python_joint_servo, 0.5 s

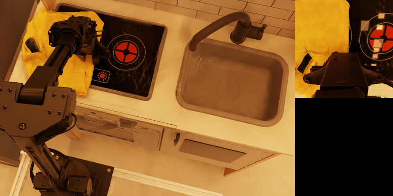R joints 7 11 30 1 45 6, 287 36 23, 4 3 -100, 1 -100 -3, 21. Camera -10 -163 796, 28 6 -96, 21 -98 0
arm.servo_j([0.114, 0.184, 0.519, 0.009, 0.790, 0.102])
arm.gripper.move(0.021)

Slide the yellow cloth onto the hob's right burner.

arm.servo_j([0.101, 0.200, 0.524, 0.002, 0.785, 0.105])
arm.gripper.move(0.000)
